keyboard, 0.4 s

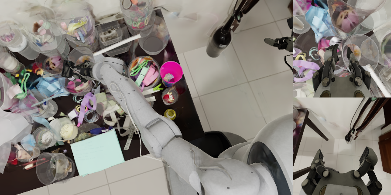R 553 827 454, -29 59 75, 93 -2 37, 121. L -316 938 331, -75 62 23, 15 -19 97, 24. Camera 1029, 0 98 21, 100 0 0

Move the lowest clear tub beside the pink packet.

L> f1 x24
